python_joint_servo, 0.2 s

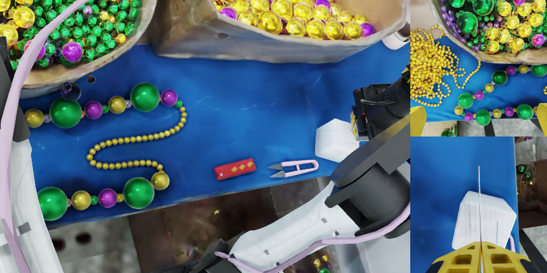R joints -58 110 87 -59 7 40, 190 -491 97, -3 -18 -98, -99 15 0, 1. L joints 13 77 97 -84 6 11, 271 195 306, 45 0 -90, 1 -100 1, 94. Camera 24 202 865, 22 -44 -87, -25 -89 39
right.servo_j([-1.016, 1.916, 1.516, -1.037, 0.119, 0.697])
right.gripper.move(0.001)
left.servo_j([0.222, 1.340, 1.691, -1.467, 0.104, 0.184])
left.gripper.move(0.094)

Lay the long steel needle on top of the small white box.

right.servo_j([-1.022, 1.946, 1.503, -1.008, 0.118, 0.685])
right.gripper.move(0.000)
